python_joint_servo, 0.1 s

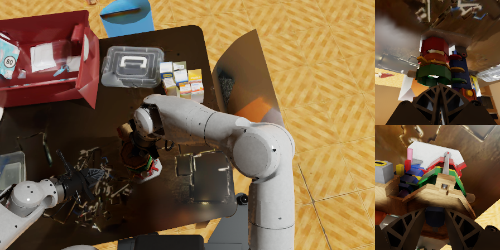R joints 28 -91 -40 -82 -114 -10 -47, 374 146 229, -8 33 -94, -79 -59 -14, 25. L joints 60 29 -26 -133 111 -1 22, 298 261 215, 47 -54 -70, 76 66 1, 3. Camera 69 -40 1194, 38 2 -92, 1 -100 -1
right.servo_j([0.489, -1.588, -0.690, -1.426, -1.993, -0.169, -0.817])
right.gripper.move(0.025)
left.servo_j([1.049, 0.513, -0.446, -2.314, 1.934, -0.014, 0.384])
left.gripper.move(0.003)

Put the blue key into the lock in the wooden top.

right.servo_j([0.485, -1.589, -0.693, -1.425, -1.996, -0.165, -0.816])
right.gripper.move(0.000)
left.gripper.move(0.004)
